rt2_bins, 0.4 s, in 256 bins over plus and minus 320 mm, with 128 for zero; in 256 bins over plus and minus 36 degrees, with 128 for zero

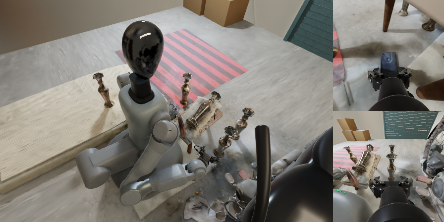R 292 -319 406, 76 26 -59, 29 -96 -5, 97. L 423 163 9, 42 -23 -88, -47 -88 1, 97. Camera -247 -588 1479, 35 53 -78, 84 -55 0

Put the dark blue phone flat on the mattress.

0 128 128 128 128 128 128 0 128 128 128 129 127 129 107
